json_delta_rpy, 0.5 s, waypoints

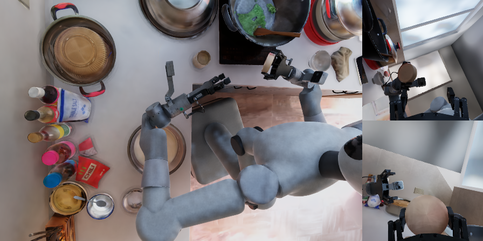R 335 -31 242, 41 82 40, 79 -54 29, 68. L 335 166 257, 21 -93 30, -26 24 93, 70. Camera 331 461 898, -12 -17 -98, -31 -93 20

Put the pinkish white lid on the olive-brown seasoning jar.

{"right": {"position": {"x": 13.7, "y": 43.4, "z": 38.6}, "rotation": {"roll": 2.6, "pitch": -11.1, "yaw": 0.3}, "grip": 0.39}, "left": {"position": {"x": 3.2, "y": -94.5, "z": -4.5}, "rotation": {"roll": -14.3, "pitch": 5.2, "yaw": -10.2}, "grip": 1.00}}
